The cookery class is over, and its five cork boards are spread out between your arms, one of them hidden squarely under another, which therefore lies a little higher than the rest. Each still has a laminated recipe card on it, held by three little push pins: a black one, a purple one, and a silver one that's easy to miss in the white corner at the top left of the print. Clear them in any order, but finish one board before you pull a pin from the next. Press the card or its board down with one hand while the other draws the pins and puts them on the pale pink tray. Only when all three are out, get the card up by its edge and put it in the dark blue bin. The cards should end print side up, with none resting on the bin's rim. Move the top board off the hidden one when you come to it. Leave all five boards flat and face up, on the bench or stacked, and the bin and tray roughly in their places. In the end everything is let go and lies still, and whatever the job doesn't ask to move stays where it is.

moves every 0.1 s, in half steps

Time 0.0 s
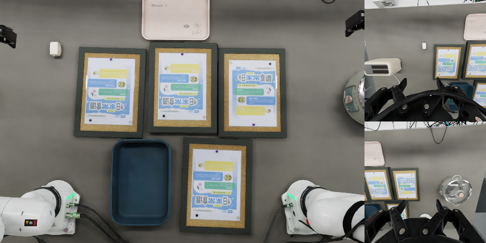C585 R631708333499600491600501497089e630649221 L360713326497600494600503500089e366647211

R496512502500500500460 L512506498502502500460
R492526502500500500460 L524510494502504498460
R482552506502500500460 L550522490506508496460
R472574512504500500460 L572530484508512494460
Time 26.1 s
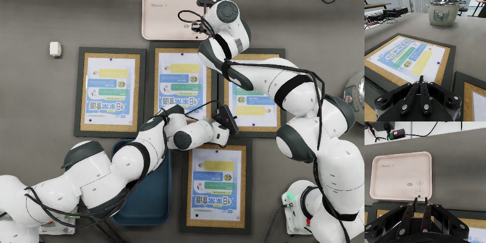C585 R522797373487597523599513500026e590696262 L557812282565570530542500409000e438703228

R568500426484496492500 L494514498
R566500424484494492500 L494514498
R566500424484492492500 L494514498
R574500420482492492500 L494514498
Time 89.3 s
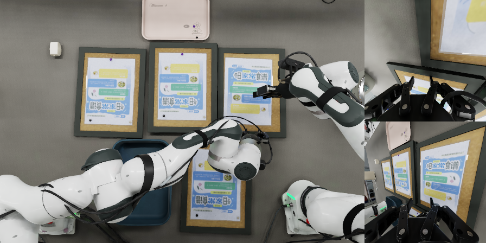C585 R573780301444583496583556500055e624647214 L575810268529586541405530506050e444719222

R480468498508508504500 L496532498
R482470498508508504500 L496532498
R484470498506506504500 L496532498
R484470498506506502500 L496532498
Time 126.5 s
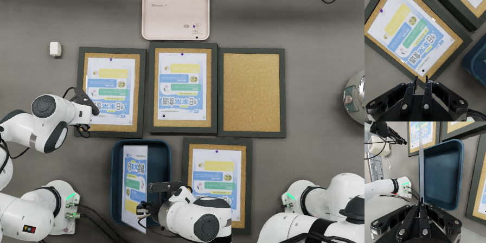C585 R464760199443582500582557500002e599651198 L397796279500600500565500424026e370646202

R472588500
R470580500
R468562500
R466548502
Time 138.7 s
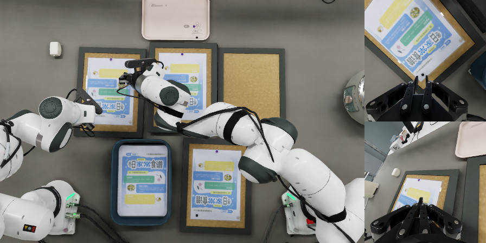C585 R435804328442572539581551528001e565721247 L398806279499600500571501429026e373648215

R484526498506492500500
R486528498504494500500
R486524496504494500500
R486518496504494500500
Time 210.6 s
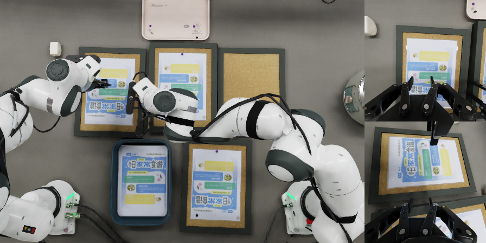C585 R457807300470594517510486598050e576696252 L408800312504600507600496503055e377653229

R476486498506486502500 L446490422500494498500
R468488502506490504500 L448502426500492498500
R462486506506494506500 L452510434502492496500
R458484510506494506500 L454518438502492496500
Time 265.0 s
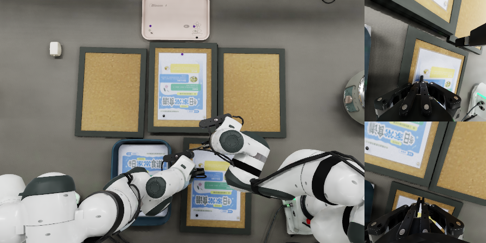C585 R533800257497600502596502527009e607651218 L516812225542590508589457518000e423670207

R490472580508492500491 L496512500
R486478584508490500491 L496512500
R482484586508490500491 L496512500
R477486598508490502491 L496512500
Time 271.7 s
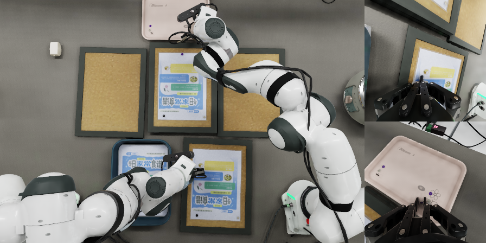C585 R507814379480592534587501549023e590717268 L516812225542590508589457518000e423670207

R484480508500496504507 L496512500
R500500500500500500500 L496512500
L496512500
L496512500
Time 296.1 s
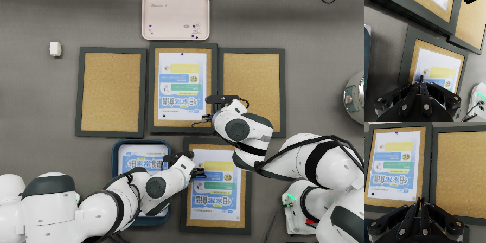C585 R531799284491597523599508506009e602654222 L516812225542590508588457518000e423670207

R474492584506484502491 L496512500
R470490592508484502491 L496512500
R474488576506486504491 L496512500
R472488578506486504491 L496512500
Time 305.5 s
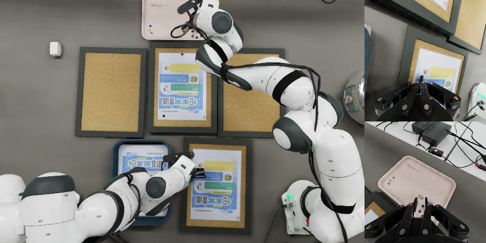C585 R506799385474588540583499556026e591710268 L516812225542590508588457518000e423670207

R522494472496504500500 L496512500
R516500478496504500500 L496512500
R512500480 L496512500
R510496482 L496512500
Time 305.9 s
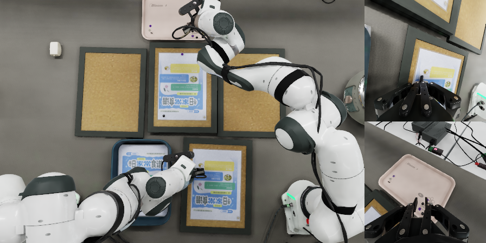C585 R508799384474588540583499556026e592707268 L516812225542590508588457518000e423670207

R510494484 L496512500
R510498486 L496512500
R508504488 L496512500
R504508492 L496512500
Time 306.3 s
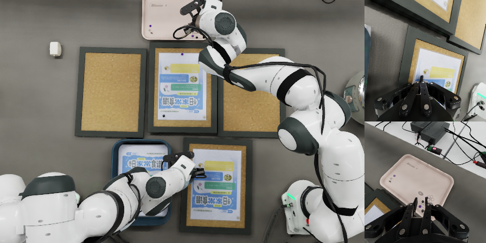C585 R509797383474588539584500555026e593704267 L516812225542590508588457518000e423670207

R500508496 L496512500
R498506500 L496512500
R498502504 L496512500
R498500506 L496512500
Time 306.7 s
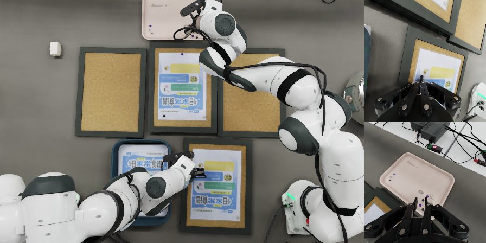C585 R509798381475589539584500555026e593704267 L516812225542590508588457518000e423670207

R498500506 L496512500
R498500506 L496512500
R498500506 L496512500
R498500506 L496512500
R498500506 L496512500
R498500506 L496512500
R496500504 L496512500
R496502504 L496512500
R496502502 L496512500
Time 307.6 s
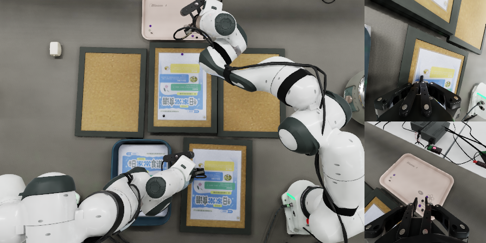C585 R509798382475588539584500555026e593704267 L516812225542590508588457518000e423670207

R496504502 L496512500
R498504500 L496512500
R498504500 L496512500
R498504498 L496512500
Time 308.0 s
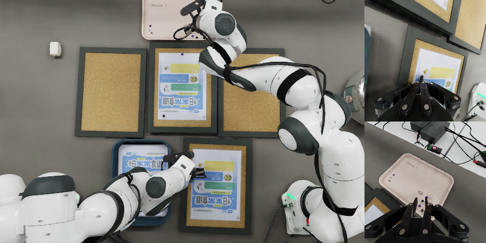C585 R509798382475588539584500555026e593704267 L516812225542590508588457518000e423670208

R496502498 L496512500
R498500498 L496512500
L496512500
L496512500
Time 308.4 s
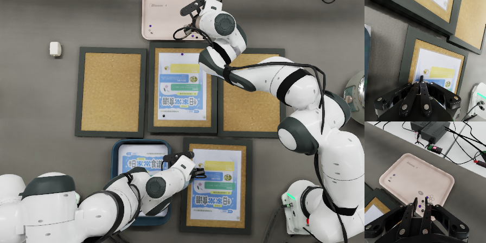C585 R509798382474588539584500555026e593704267 L516812225542590508588457518000e423670208

L496512500
L496512500
R502490490 L496512500
R504482480 L496512500
R512472452496498496500 L496512500
R520464424494496494500 L496512500
R528462410494496492500 L496512500
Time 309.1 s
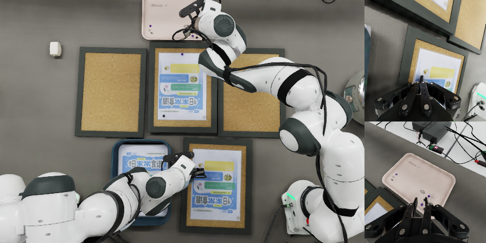C585 R508797379475589538583500556026e594701266 L516812225542590508588457518000e423670208

R537464394492496492500 L496512500
R545470384492496490500 L496512500
R551478378492496490500 L496512500
R547484398494498492500 L496512500
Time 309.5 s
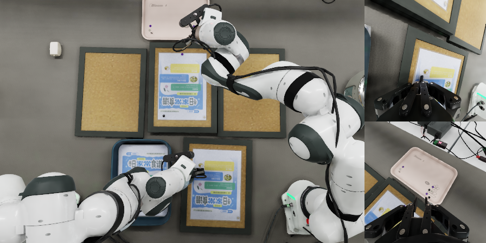C585 R510793366477591534582499558026e596689262 L516812225542590508588457518000e423670208

R549486396494498492500 L496512500
R549488394494498494500 L496512500
R551490388494498492500 L496512500
R547488404494498494500 L496512500
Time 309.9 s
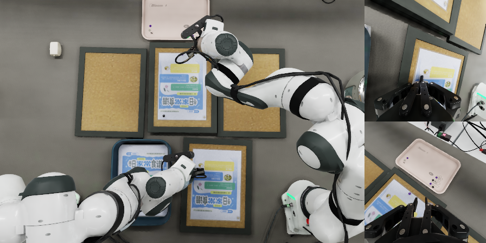C585 R513793354479593531581499559026e597681257 L516812225542590508588457518000e423670208

R549488402494498494500 L496512500
R549486398496498494500 L496512500
R551488390494498494500 L496512500
R547488406496498494500 L496512500
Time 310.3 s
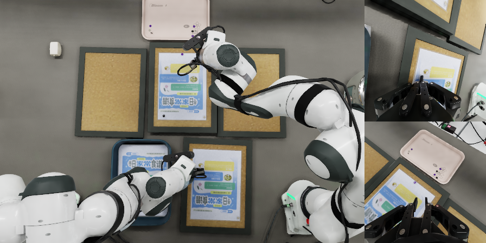C585 R515793342481594528579498561026e599674252 L516812225542590508588457518000e423670208

R549486402496498494500 L496512500
R551486400496500494500 L496512500
R553488392496500494500 L496512500
R548488408496500494500 L496512500
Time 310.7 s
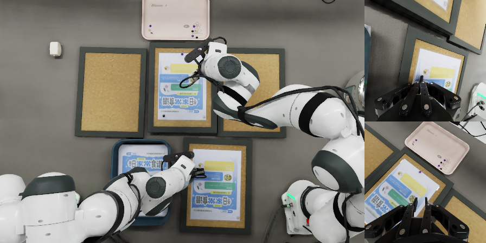C585 R518794330483595525578498562026e601668246 L516812225542590508588457518000e423670208

R551486406496498494500 L496512500
R551484404496498494500 L496512500
R555486394496500494500 L496512500
R548486410 L496512500
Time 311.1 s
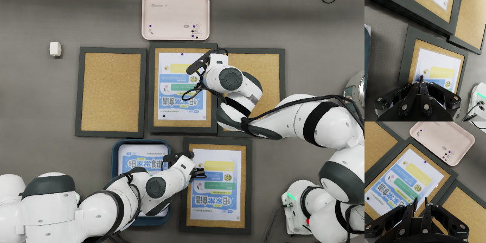C585 R521793318485596522577497564026e602663241 L516812225542590508588457518000e423670208

R551486406496500496500 L496512500
R551486402496500496500 L496512500
R553486394494500494500 L496512500
R548486410496502496500 L496512500
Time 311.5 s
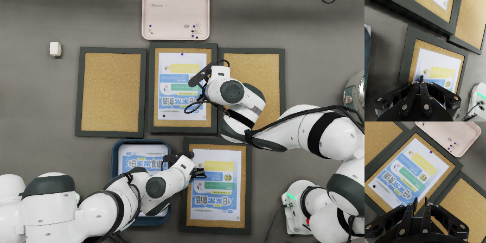C585 R524793306487597520575497566026e604659235 L516812225542590508588457518000e423670208

R550486408496502496500 L496512500
R553486402494502496500 L496512500
R555486392492502496500 L496512500
R548486408494502496500 L496512500
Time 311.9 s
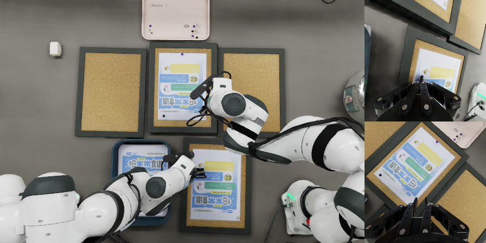C585 R527794295489598517574497567026e606656230 L516812225542590508588457518000e423670208

R552484408494502496500 L496512500
R555484404494502494500 L496512500
R557486394494502494500 L496512500
R552486410494502494500 L496512500
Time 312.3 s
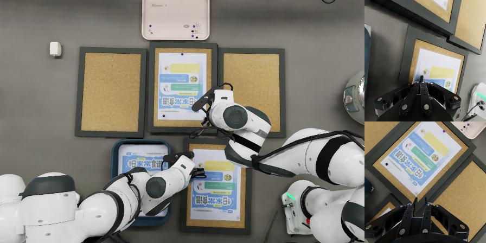C585 R529793283491599514573497569026e608653223 L516812225542590508588457518000e423670208

R554486408494502494500 L496512500
R559486406494502494500 L496512500
R561486398494500492500 L496512500
R556486414496500494500 L496512500
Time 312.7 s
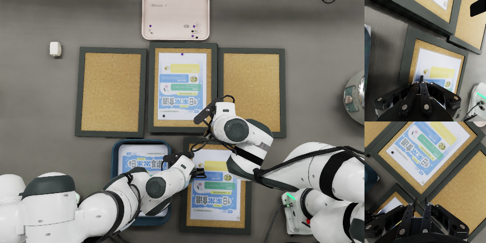C585 R532793270493599511572497569026e609650217 L516812225542590508588457518000e423670208

R556484412496500494500 L496512500
R558484410496500494500 L496512500
R561486402494498492500 L496512500
R556486420496498494500 L496512500
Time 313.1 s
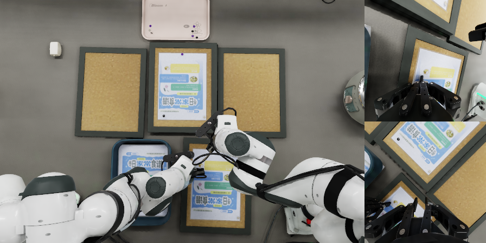C585 R535793258496600508571497570026e612648210 L516812225542590508588457518000e423670208

R556486418496498494500 L496512500
R556486416496498494500 L496512500
R559488406494498494500 L496512500
R554488422496498496500 L496512500
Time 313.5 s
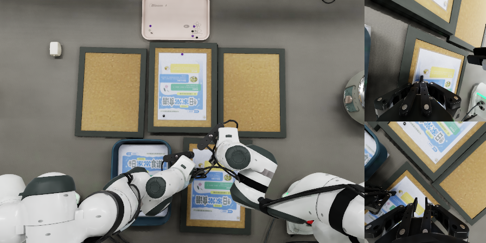C585 R538793246499600505570497571026e614647203 L516812225542590508588457518000e423670208

R556488422496498496500 L496512500
R556488420496498496500 L496512500
R558488410496498494500 L496512500
R552488426 L496512500
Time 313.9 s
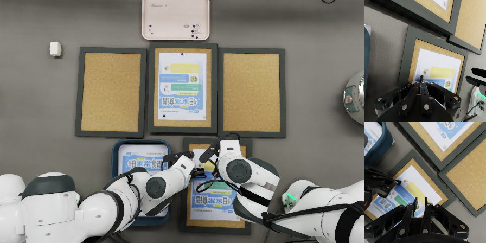C585 R541793234502600502568497573026e618646197 L516812225542590508588457518000e423670208

R552486424496498496500 L496512500
R554488422 L496512500
R556488414494500496500 L496512500
R550490430 L496512500
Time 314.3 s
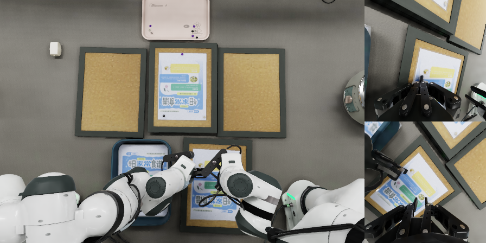C585 R544793221505600499566497575026e622646192 L516812225542590508588457518000e423670208

R550490428498502498500 L496512500
R550490426496502498500 L496512500
R554492414496504496500 L496512500
R548492432 L496512500
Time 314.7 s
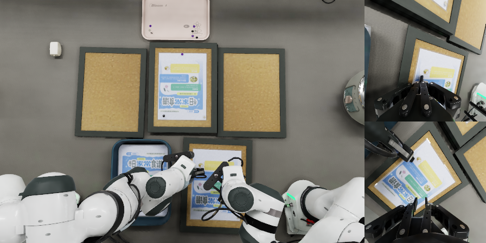C585 R547793209508600497564497577026e626646188 L516812225542590508588457518000e423670208

R548494430498504498500 L496512500
R548498428496504498500 L496512500
R550502418494502498500 L496512500
R546500436 L496512500
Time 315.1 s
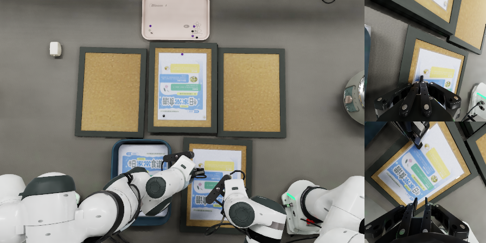C585 R550793197510599495562497578026e629646186 L516812225542590508588457518000e423670208

R544506436496504498500 L496512500
R546512436496504498500 L496512500
R546518426494504498500 L496512500
R542518440494504498500 L496512500
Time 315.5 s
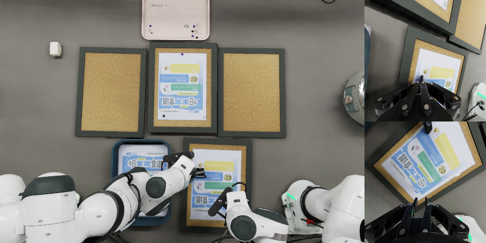C585 R554795186513599493561498579026e630646185 L516812225542590508588457518000e423670208

R538532448494504498500 L496512500
R532544458494504498500 L496512500
R528554464492506498500 L496512500
R524552470492506498500 L496512500
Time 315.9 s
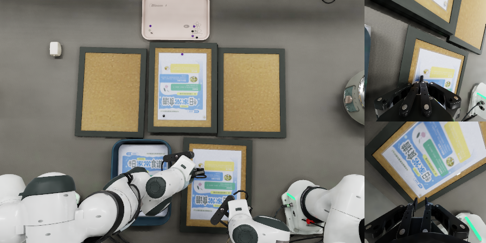C585 R557799179514599492559498581026e627646186 L516812225542590508588457518000e423670208

R522552476494508498500 L496512500
R520546482494508498500 L496512500
R516540486496508500500 L496512500
R514534490496506500500 L496512500
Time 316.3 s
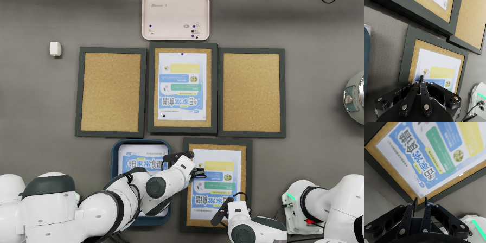C585 R558805176515598490559499581026e619647188 L516812225542590508588457518000e423670208

R512524494498506500500 L496512500
R512522498498506500500 L496512500
R510522500498506500500 L496512500
R510524504500506502500 L496512500
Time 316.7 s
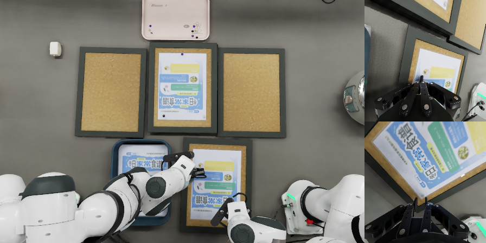C585 R558807174515598489559500581026e615647190 L516812225542590508588457518000e423670208

R510526504500506500500 L496512500
R510522506500506500500 L496512500
R512516508 L496512500
R510510510 L496512500
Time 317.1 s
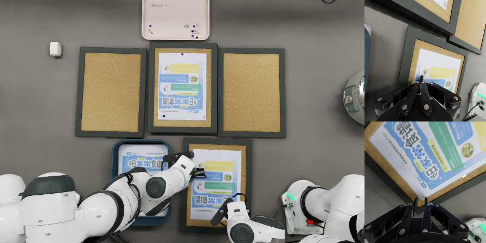C585 R558809173516598488560500580026e612648191 L516812225542590508588457518000e423670208

R510508512 L496512500
R508506512 L496512500
R510506514 L496512500
R510506514 L496512500
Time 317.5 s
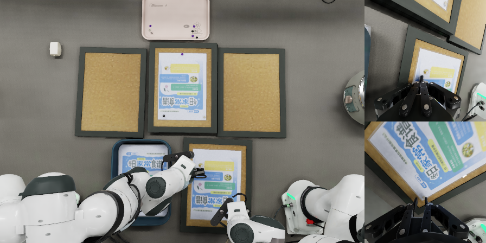C585 R558809173515598488560501580026e612648191 L516812225542590508588457518000e423670208

R512506512 L496512500
R510504510 L496512500
R506502508 L496512500
R502500504 L496512500
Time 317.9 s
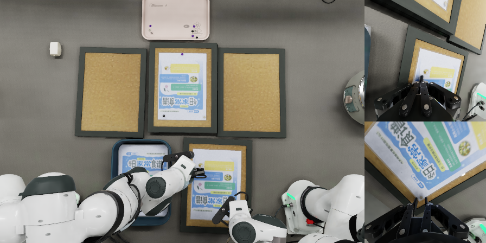C585 R560810175515598488561500579026e612648191 L516812225542590508588457518000e423670208

L496512500
L496512500
L496512500
L496512500
L496512500
L496512500
L496512500
L496512500
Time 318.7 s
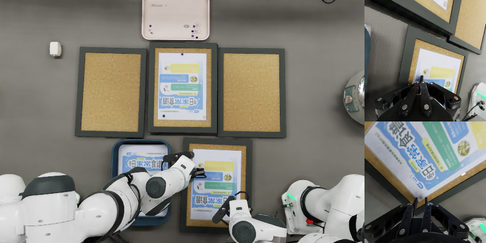C585 R560810175515598488562500579026e612648191 L516812225542590508588457518000e423670208

L496512500
L496512500
L496512500
L496512500
L496512500
R498498500 L496512500
R498500500 L496512500
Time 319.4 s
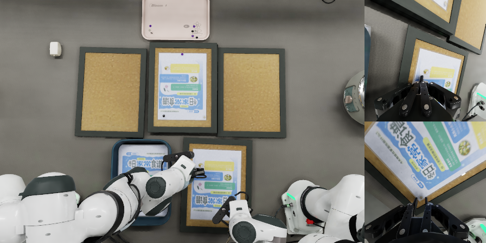C585 R560810175515598488562500579026e612648191 L516812225542590508588457518000e423670208

R496502500 L496512500
R496502498 L496512500
R498504498 L496512500
R498506496 L496512500
R498510496 L496512500
R500512496 L496512500
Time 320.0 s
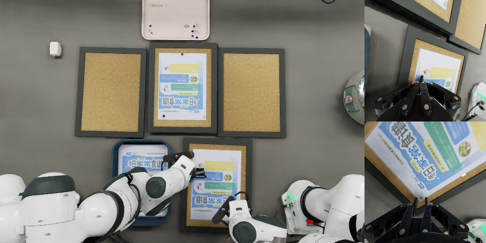C585 R559810175514598488562500579026e612648191 L516812225542590508588457518000e423670208

R502514496 L496512500
R502516496 L496512500
R504518496 L496512500
R504518496 L496512500
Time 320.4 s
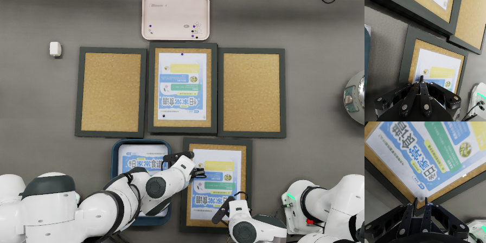C585 R559811175514598488562501579026e611648191 L516812225542590508588457518000e423670208

R504518496 L496512500
R504518496 L496512500
R504518498 L496512500
R504516498 L496512500
